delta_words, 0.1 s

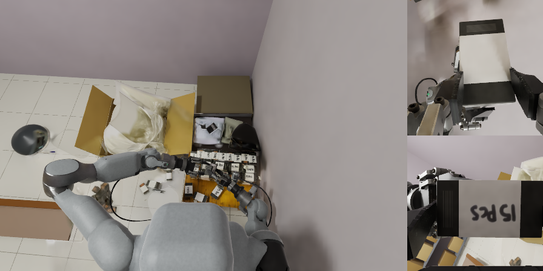R 25 1079 319, -76 2 66, 35 85 38, 94. L 12 1065 315, 92 40 -6, 27 -49 83, 43. Camera 1469, -1 90 43, 100 1 0

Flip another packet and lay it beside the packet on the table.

R right 0 tipaway 0 close 24 L right 0 tipaway 0 close 14
